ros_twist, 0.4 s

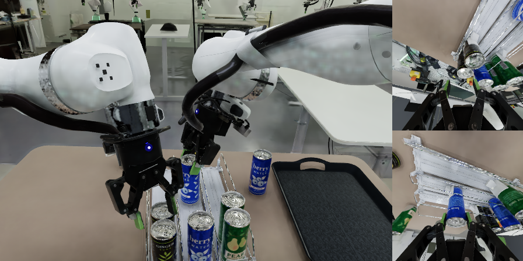R 509 8 133, -18 33 -93, -88 -48 0, 52. L 294 58 162, -30 -23 -93, 62 -78 -1, 62. Camera -85 -15 554, 88 1 -47, 2 -100 2

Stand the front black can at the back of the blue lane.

right_twist: {linear: {x: 0.013, y: 0.003, z: 0.000}, angular: {x: -0.01, y: 0.02, z: -0.07}}
right_gripper: {position: 0.011}
left_twist: {linear: {x: 0.003, y: -0.012, z: -0.003}, angular: {x: 0.00, y: 0.00, z: 0.00}}
left_gripper: {position: 0.062}
